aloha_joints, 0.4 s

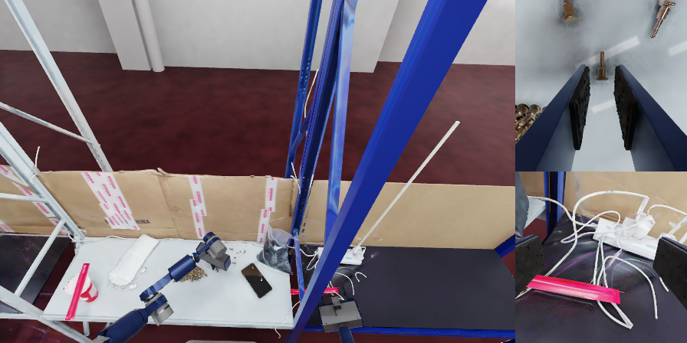R joints -138 69 119 -144 33 34 -15, 388 -400 127, 93 -1 -37, 10 -96 27, 86. L joints -134 -106 138 -52 -21 92 -22, 514 124 26, 3 0 -100, -42 -91 -1, 18. Camera -43 -56 1281, 70 -1 -71, 1 -100 2
[-2.342, -1.856, 2.407, -0.907, -0.374, 1.608, -0.390, 0.21, -2.407, 1.213, 2.085, -2.521, 0.576, 0.586, -0.255, 1.00]

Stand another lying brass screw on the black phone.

[-2.374, -1.878, 2.400, -0.839, -0.375, 1.572, -0.376, 0.20, -2.407, 1.213, 2.085, -2.521, 0.576, 0.586, -0.255, 1.00]
